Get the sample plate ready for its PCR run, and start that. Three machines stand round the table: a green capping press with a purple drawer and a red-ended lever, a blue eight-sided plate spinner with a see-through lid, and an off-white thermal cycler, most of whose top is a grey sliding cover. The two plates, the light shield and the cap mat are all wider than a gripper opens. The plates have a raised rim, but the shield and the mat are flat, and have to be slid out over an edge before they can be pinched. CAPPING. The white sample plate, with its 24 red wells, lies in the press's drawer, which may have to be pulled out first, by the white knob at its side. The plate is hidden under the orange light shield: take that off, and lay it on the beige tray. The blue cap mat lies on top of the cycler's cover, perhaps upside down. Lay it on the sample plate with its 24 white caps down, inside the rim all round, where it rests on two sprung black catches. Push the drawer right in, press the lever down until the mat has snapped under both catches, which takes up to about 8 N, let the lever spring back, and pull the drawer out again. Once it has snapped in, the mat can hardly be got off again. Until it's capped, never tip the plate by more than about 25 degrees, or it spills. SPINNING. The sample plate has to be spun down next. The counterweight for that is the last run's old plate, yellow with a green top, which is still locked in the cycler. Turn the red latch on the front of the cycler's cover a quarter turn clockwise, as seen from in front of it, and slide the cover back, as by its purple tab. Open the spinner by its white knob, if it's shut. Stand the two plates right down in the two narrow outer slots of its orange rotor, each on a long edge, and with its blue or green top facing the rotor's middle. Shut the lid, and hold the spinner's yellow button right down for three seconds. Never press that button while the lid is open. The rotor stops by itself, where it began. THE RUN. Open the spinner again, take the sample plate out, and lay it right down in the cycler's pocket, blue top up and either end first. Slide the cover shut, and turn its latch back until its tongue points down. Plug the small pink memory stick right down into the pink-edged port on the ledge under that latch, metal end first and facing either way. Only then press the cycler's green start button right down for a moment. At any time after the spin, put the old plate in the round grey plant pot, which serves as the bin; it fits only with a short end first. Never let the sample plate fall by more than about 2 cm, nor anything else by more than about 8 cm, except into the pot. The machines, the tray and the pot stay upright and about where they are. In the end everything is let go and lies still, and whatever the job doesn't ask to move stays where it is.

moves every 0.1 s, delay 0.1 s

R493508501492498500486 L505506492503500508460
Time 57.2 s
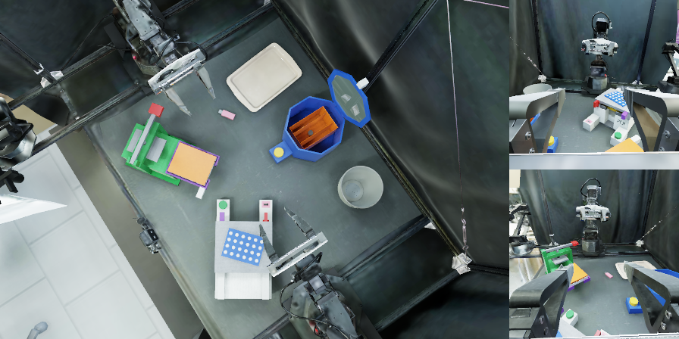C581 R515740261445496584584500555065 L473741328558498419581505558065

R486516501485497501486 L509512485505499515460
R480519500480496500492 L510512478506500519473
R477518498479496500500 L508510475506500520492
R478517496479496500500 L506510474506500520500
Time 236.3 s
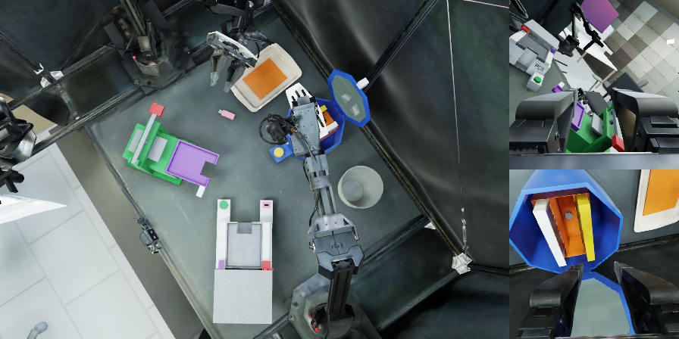C581 R545774335517594528453482586040 L483755344474502404570570482036

R500456503511513516500
R500457503511513516500
R501457503510513517500
R501457502510513517500
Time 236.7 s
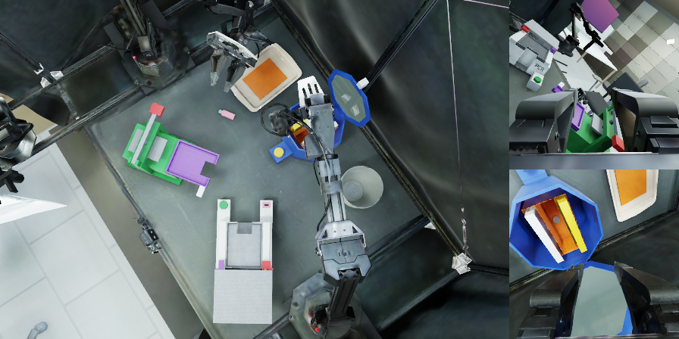C581 R545763336504593536472466590040 L483755344474502404570570482036

R503459501509513517500
R504460501509514518500
R506463501508514518500
R508464501507514518500
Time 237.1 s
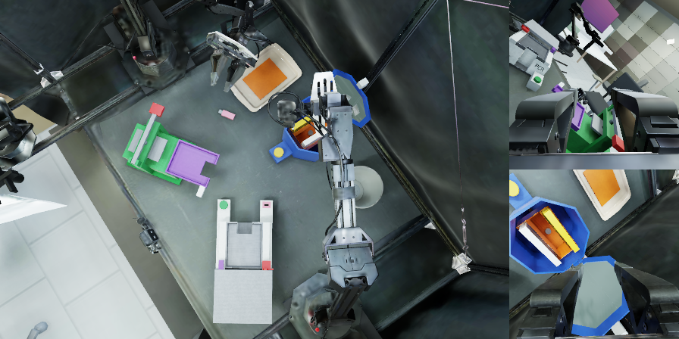C581 R546752337493590544495456590040 L483755344474502404570570482036

R510467500506514518500
R512468499506514517500
R514471499505514517500
R516473498504515518500
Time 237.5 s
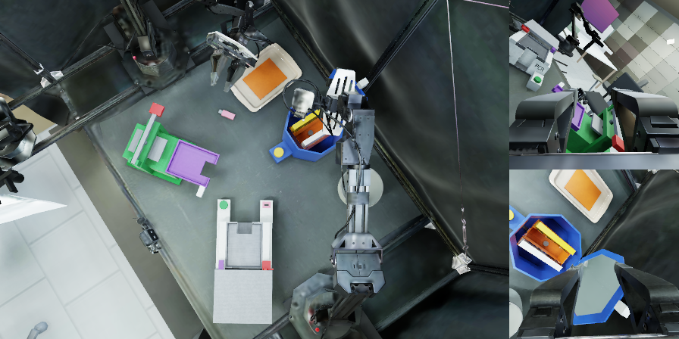C581 R550744337483585550520453586040 L483755344474502404570570482036

R518477498503515518500
R520479497502515517500
R520483496501515517500
R521486496501515517500
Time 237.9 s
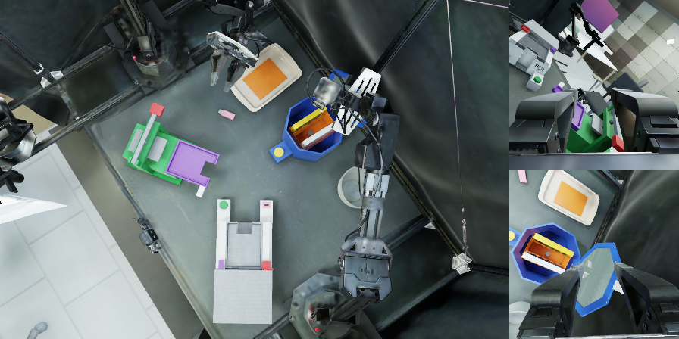C581 R557739337476580556545458579040 L483755344474502404570570482036

R523488495501515517500
R523490495500515518500
R525491495499515518500
R525493495499515518500
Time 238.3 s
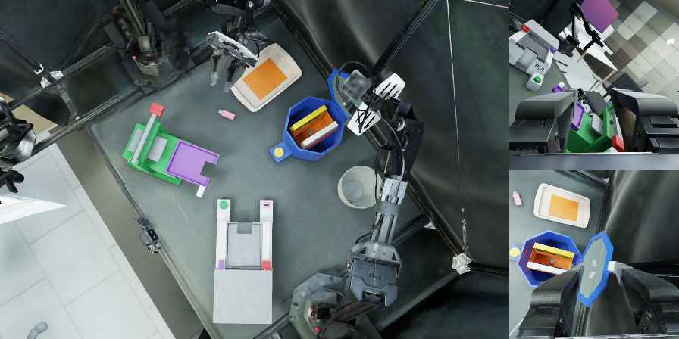C581 R564736336472575560564468570040 L483755344474502404570570482036

R525494495499514517500
R522494496500513516500
R516494496500510511500
R505499501501506507500
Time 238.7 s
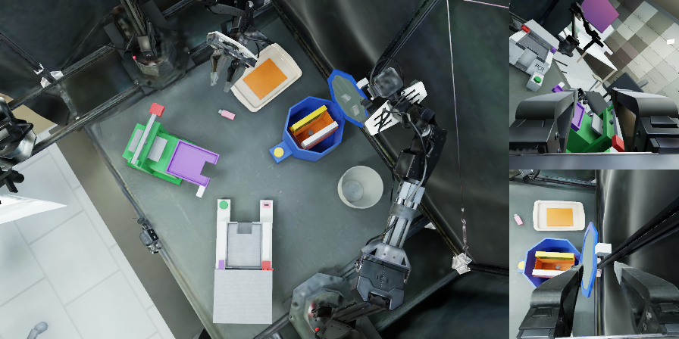C581 R575736335468570564581486557040 L483755344474502404570570482036

R497501504501502504500
R495503506501501503500
R493505507
R493507507
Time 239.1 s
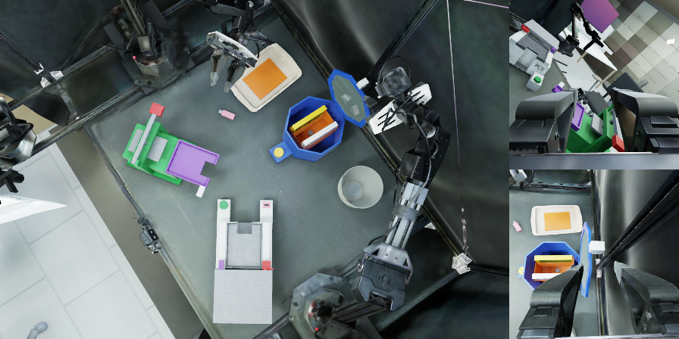C581 R576736336468568566584488553040 L483755344474502404570570482036

R493509507500501503500
R493508507
R494508507
R494507505
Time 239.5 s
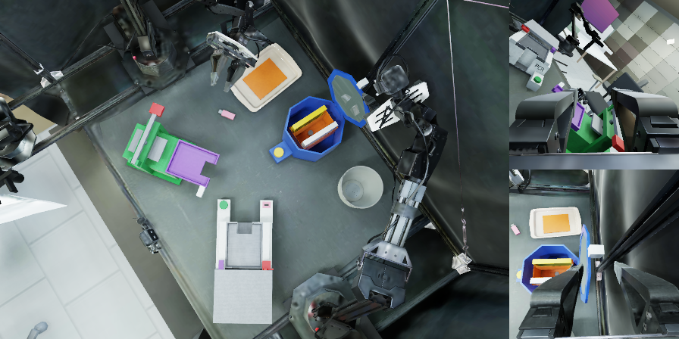C581 R576737338468567567584488552040 L483755344474502404570570482036

R494504503
R495503502
R495502501
R495503501
R495502501
R497503501
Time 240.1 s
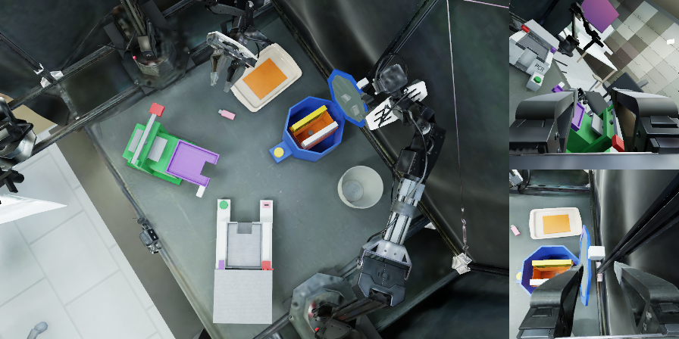C581 R575739339467567566585489552040 L483755344474502404570570482036

R498502500
hold
hold
hold
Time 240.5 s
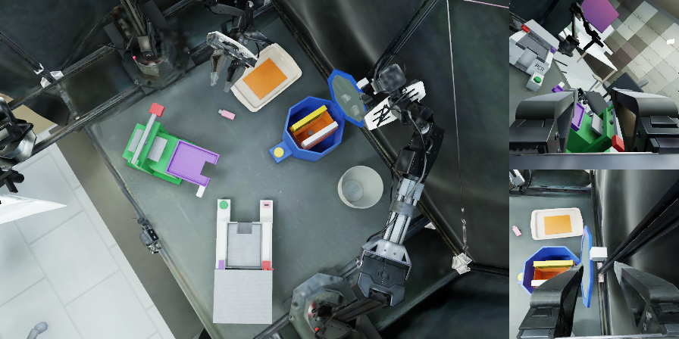C581 R574739339467567566585490553040 L483755344474502404570570482036

hold
R496506507
R492512514
R492511514
R494506511
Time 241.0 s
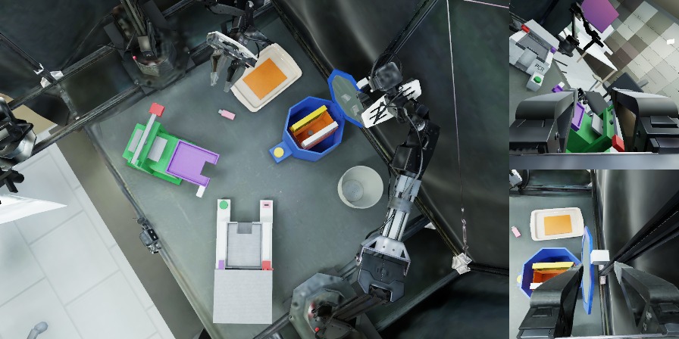C581 R573742341466567566585491552040 L483755344474502404570570482036

R499498507
R501496504
R497493499501500498500
R492492495500500497500
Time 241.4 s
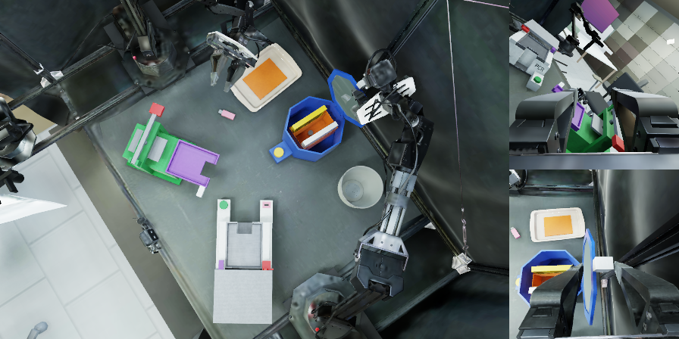C581 R571745343466568565585492553040 L483755344474502404570570482036

R486492491499500495500
R482489488499500493500
R477489483498500491500
R472489481498500489500
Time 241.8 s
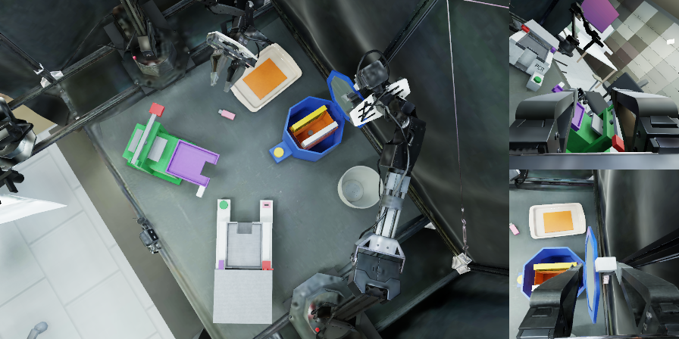C581 R568745341470572563585489552040 L483755344474502404570570482036

R469493479497500487500
R468494478496500487500
R467498477496501487500
R467500477496501487500
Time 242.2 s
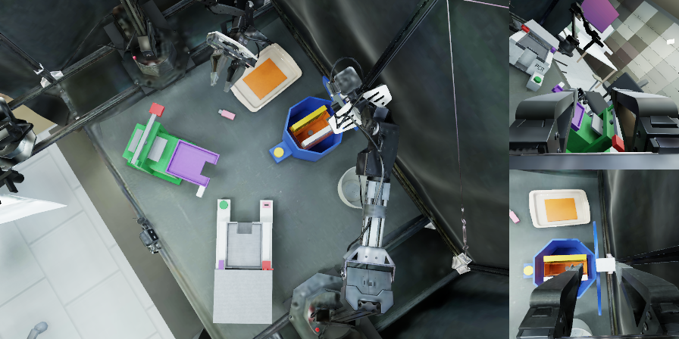C581 R558746335482579559584481551040 L483755344474502404570570482036

R469504478496501486500
R470506479496501486500
R472508480496501486500
R473510481497502486500
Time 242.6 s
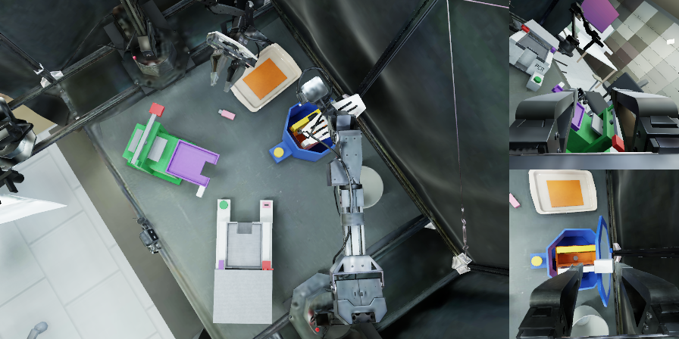C581 R548750328496584554582473550040 L483755344474502404570570482036

R475513481497502487500
R476515482496502487500
R479517484496503487500
R480521485496503487500
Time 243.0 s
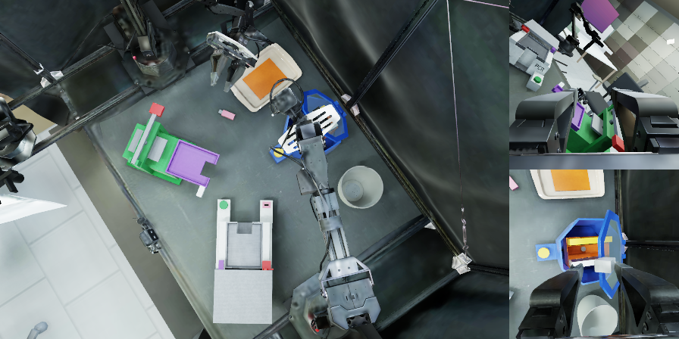C581 R539756322510587549580464548040 L483755344474502404570570482036

R482527487495503486500
R484530488495504486500
R487532490495504486500
R489532491495504487500
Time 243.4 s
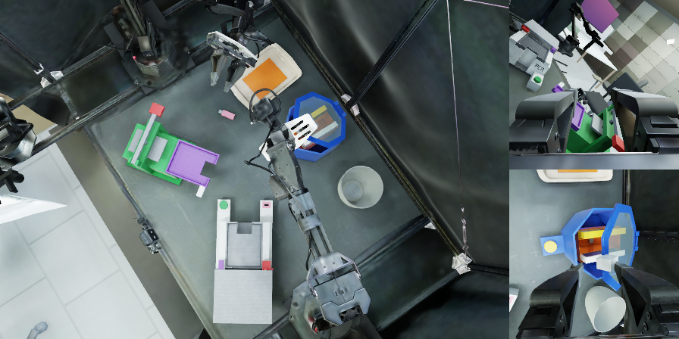C581 R533764318522587543577457546040 L483755344474502404570570482036

R492531493496504487500
R496526495497504489500
R498522497497503490500
R501513499498502493500
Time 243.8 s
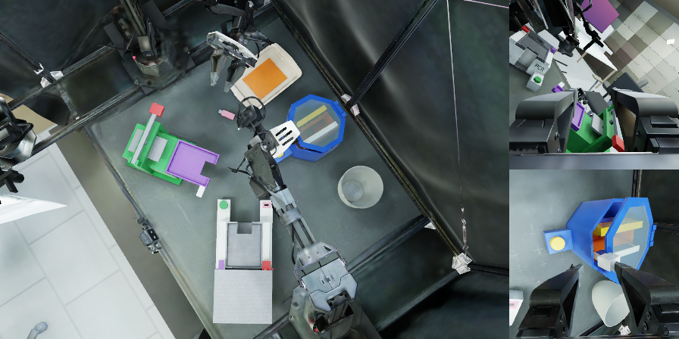C581 R528777315537586536574450545040 L483755344474502404570570482036

R502509500499502494500
R502506502500502495500
R502506502500502495500
R502505503501502496500
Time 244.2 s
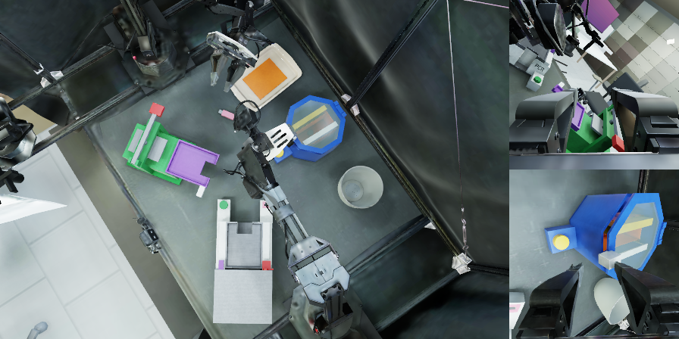C581 R527782314542585533572447545040 L483755344474502404570570482036

R502503503501502496500
R503503503501502496500
R503503503501502496500
R503501504501502496500
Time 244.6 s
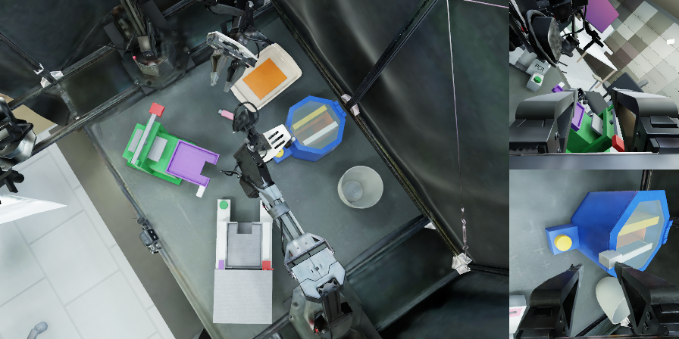C581 R527785314545584531571445544040 L483755344474502404570570482036

R503501503500501497500
R503499503
R503500503
R503500504
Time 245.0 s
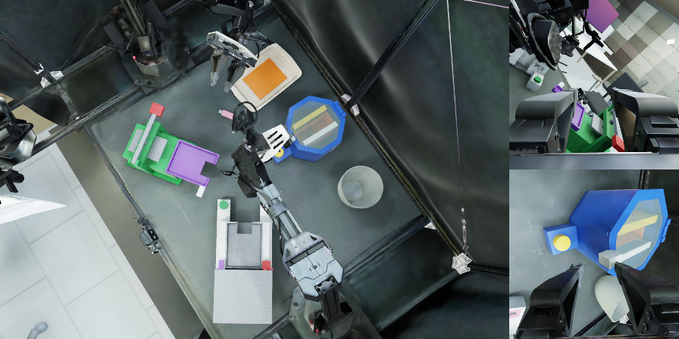C581 R527785314547583531570444543040 L483755344474502404570570482036

R503500504
R502500503
R502500503
R502499503
R502499503
R502499503
R502500503
R502500503
R502500503
R502500502
R502500502
R501496502
R500491502
R493482497
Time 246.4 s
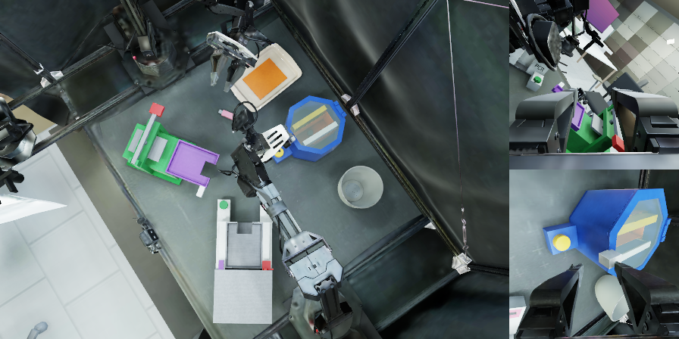C581 R527785314548582530570443543040 L483755344474502404570570482036

R486471493
R484489491501499501460
R483509491501498502460
R491510495502499502475
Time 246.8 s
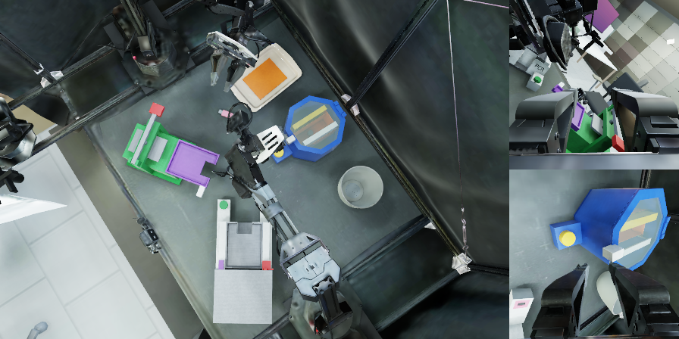C581 R523783312548583529570444544026 L483755344474502404570570482036

R497519497501500501495
R499526497
R500530498499500500500
R500521498
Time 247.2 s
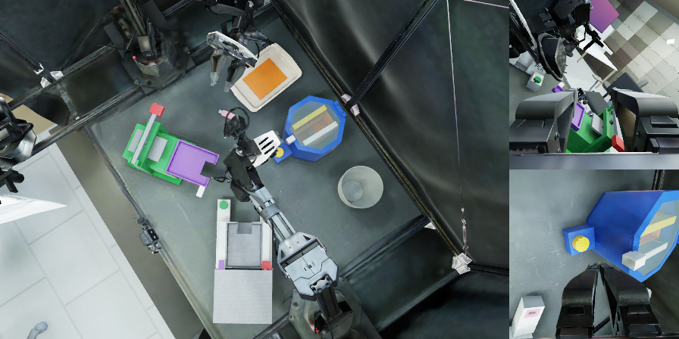C581 R520791311545584530572446543000 L483755344474502404570570482036

R504515500
R507513502
R509511503
R510509504
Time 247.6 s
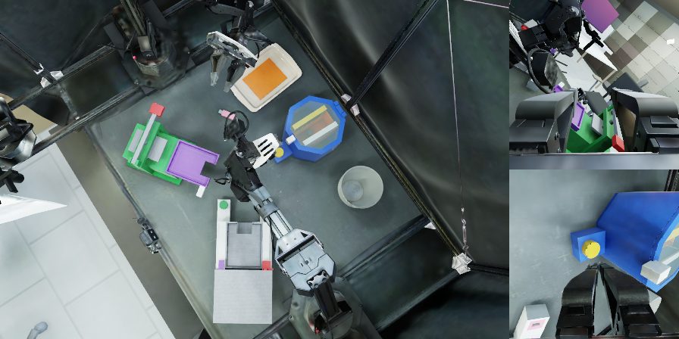C581 R520798311544585529572447545000 L483755344474502404570570482036

R510507504
R509506503
R508505502
R508504503
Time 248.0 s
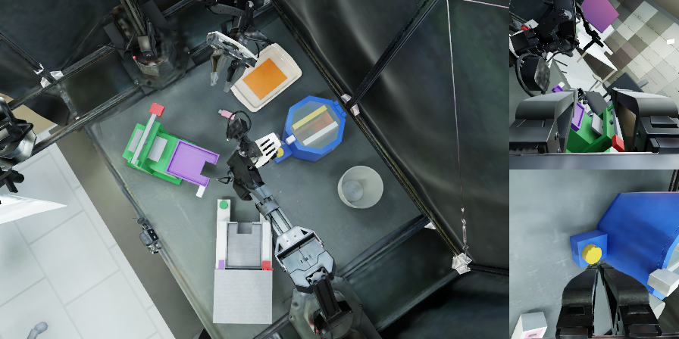C581 R522802312544585529572447545000 L483755344474502404570570482036

R509504503
R508501502
R507500501
R505498500
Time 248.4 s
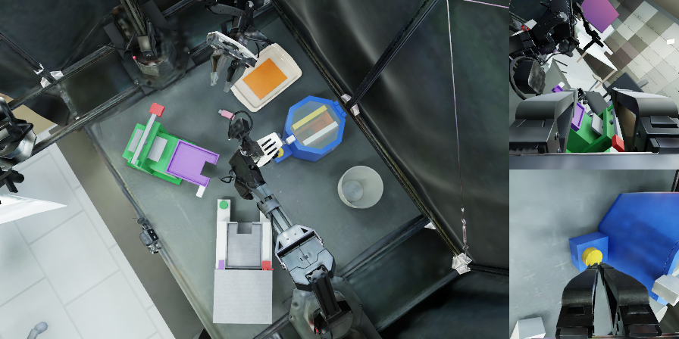C581 R523803313544585529572447545000 L483755344474502404570570482036

R504498500
R505497500
R504497500
R504497500
R503497500
R502497500
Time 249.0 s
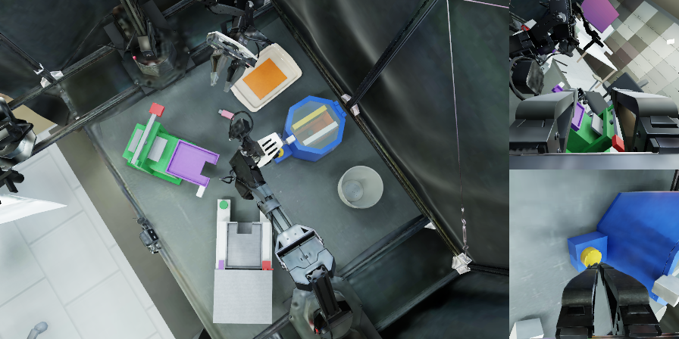C581 R523804313545584529572446545000 L483755344474502404570570482036

R501497501
R500497500
R500498500
R500498500
R499497501
R499498500
hold
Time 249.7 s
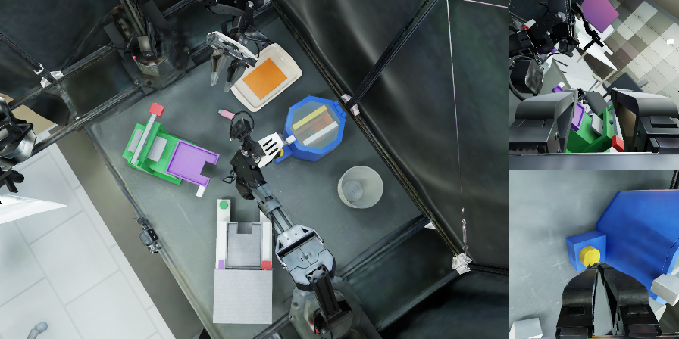C581 R524803312545584529572446544000 L483755344474502404570570482036

hold
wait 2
R500505501
R499511500
R500513500
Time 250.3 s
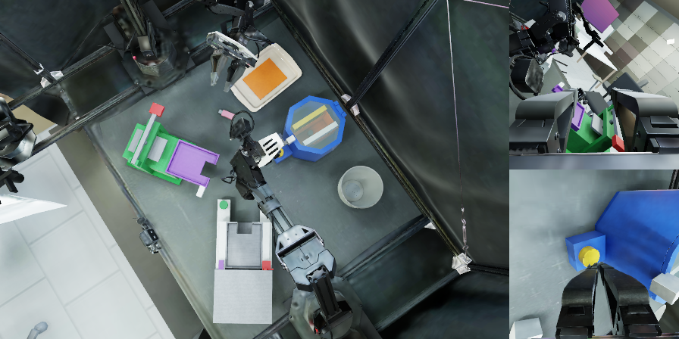C581 R524803313545584530572446544000 L483755344474502404570570482036

R500516499
R500517499
R500517498
R500517498
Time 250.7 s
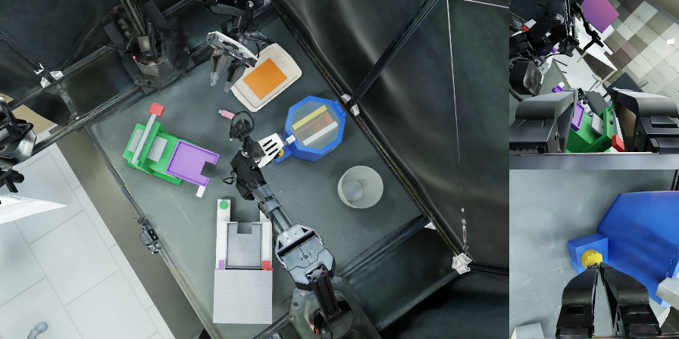C581 R524805313545584531572446543000 L483755344474502404570570482036

R501517498
R501517498
R500514499
R501512498
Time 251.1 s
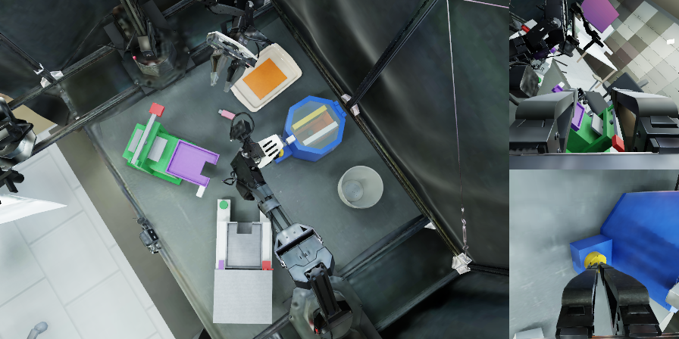C581 R524808313545584531572446543000 L483755344474502404570570482036

R500511498
R500511498
R500511498
R501511498
R501508498
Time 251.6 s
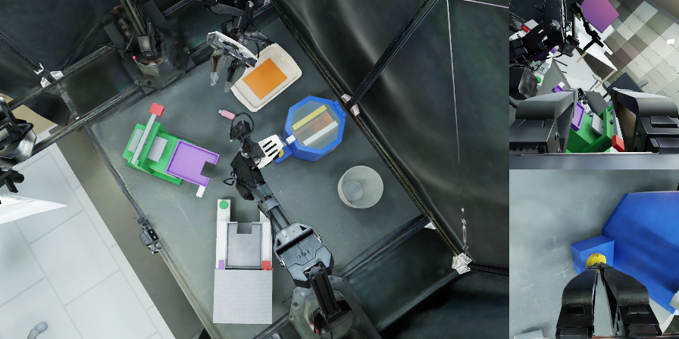C581 R524809313545584530572446543000 L483755344474502404570570482036

R500505498
R501503499
R501503499
R501503499
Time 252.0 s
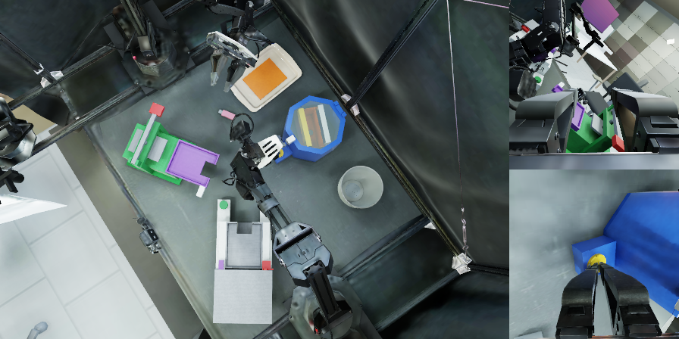C581 R524810313545584530572446544000 L483755344474502404570570482036

R500503499
R500503499
R500503499
R500503499
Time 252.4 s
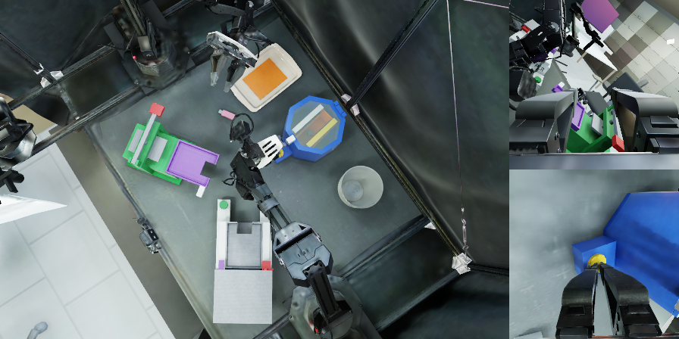C581 R524810313545584530571445544000 L483755344474502404570570482036

R501503499
R501503499
R501503499
R501503499
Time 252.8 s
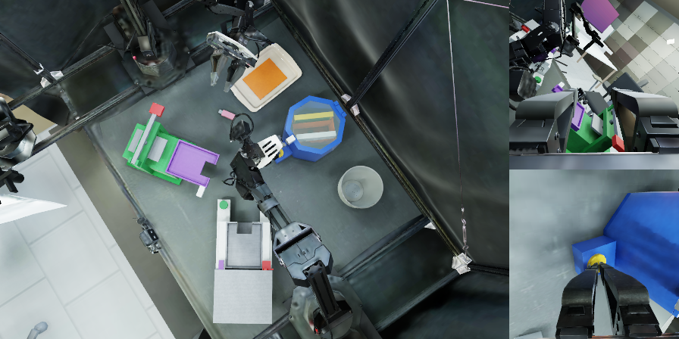C581 R524810313545584530571445544000 L483755344474502404570570482036

R501503499
R500503499
R500503499
R500503499
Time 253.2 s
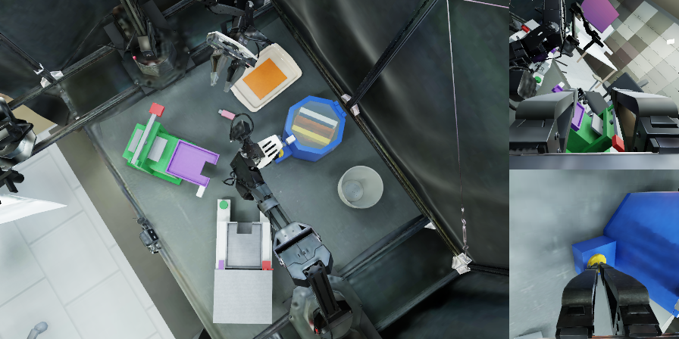C581 R524810313545584530571445544000 L483755344474502404570570482036

R501503499
R500503499
R501503499
R500503499
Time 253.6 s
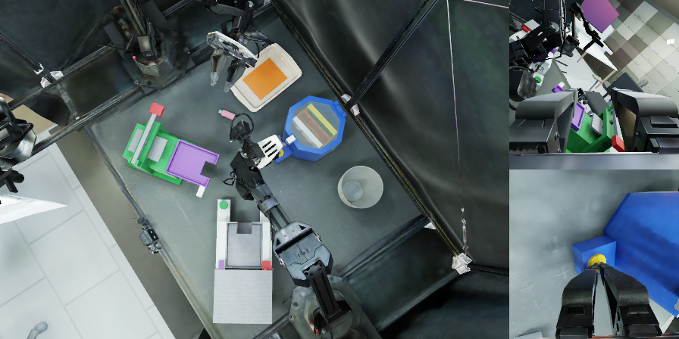C581 R524810313545584530571445544000 L483755344474502404570570482036

R500503499
R501503499
R501503499
R501503499
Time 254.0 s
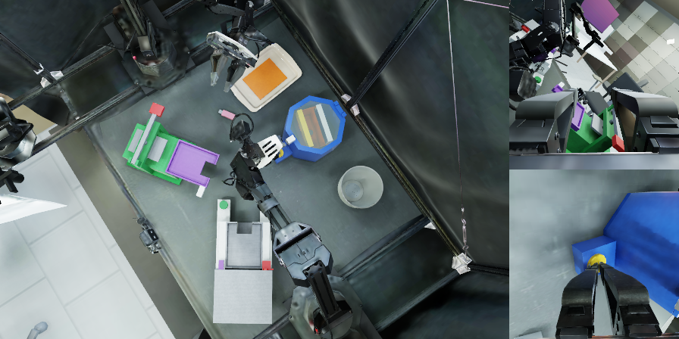C581 R524810313545584530571445544000 L483755344474502404570570482036

R500503499
R501503499
R500503499
R501503499
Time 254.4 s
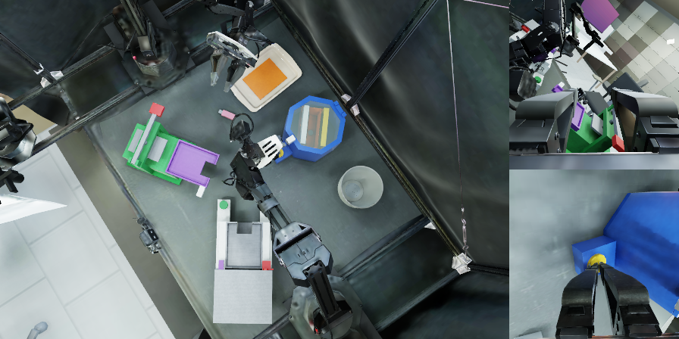C581 R524810313545584530571445544000 L483755344474502404570570482036

R500503499
R501503499
R501503499
R500503499
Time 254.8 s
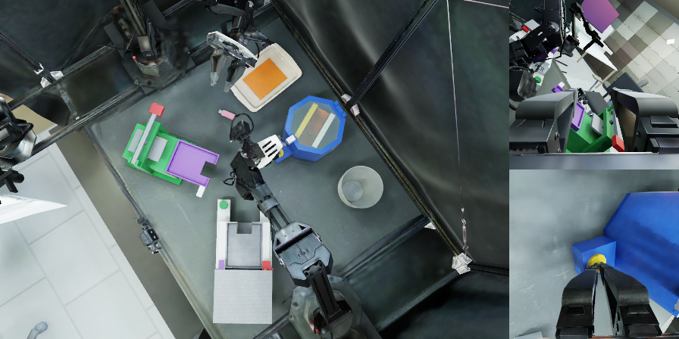C581 R524810313545584530571445544000 L483755344474502404570570482036

R500503499
R500503499
R500503499
R500503499
R500503499
R501503499
R500503499
R500503499
R500503499
R501503499
R501503499
R500503499
R500503499
R500503499
R501503499
R500503499
R500503499
R500503499
R501503499
R500503499
R501503499
R500503499
R500503499
R501494499
R501485499
R497475497
R494465498
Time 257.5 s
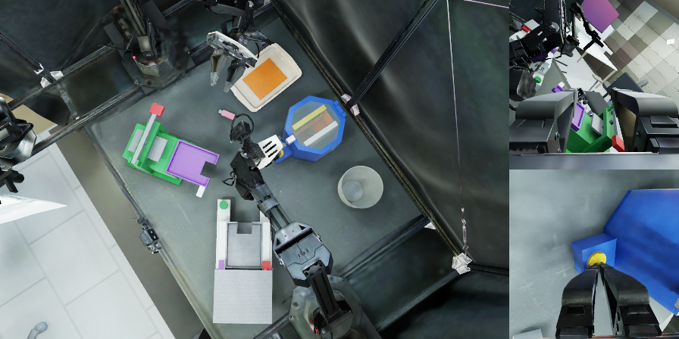C581 R524809312546584528571446545000 L483755344474502404570570482036

R486457497502499503500
R480453494503498503500
R482462497504498502500
R487473501504498502500
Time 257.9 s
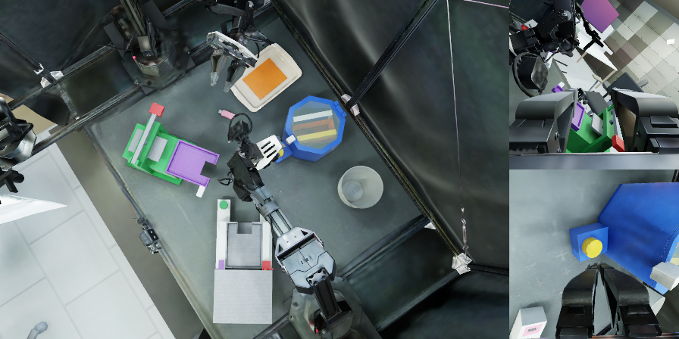C581 R523801309546585526572447545000 L483755344474502404570570482036

R493483503503499502500
R495483505503499502500
R495483506503499502500
R496484505503499502500
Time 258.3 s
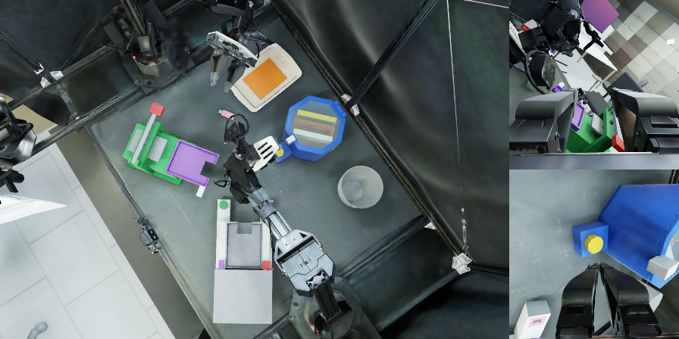C581 R520798308546585527572447545000 L483755344474502404570570482036

R497487504503499502500
R498493502
R499497501
hold
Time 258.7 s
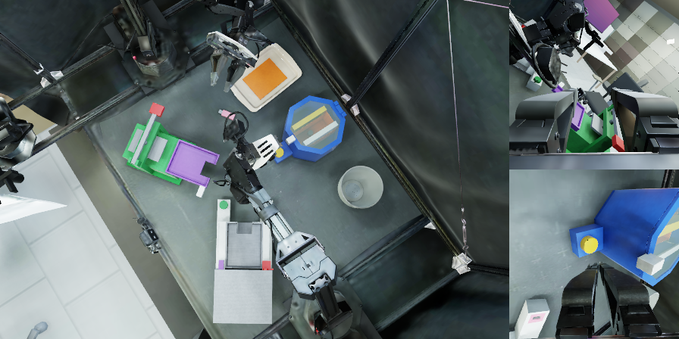C581 R520795309545585529572447544000 L483755344474502404570570482036

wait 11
R496481494502498500540
R492461488504495501540
R491447485505494502530
R493445486505494502510
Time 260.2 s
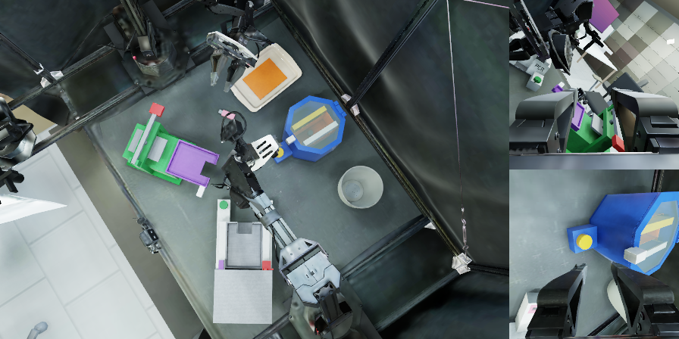C581 R518785308542584535571446544035 L483755344474502404570570482036

R509467500501499499500
R520488512498503497500
R525501519497506496500
R524511518497506496500
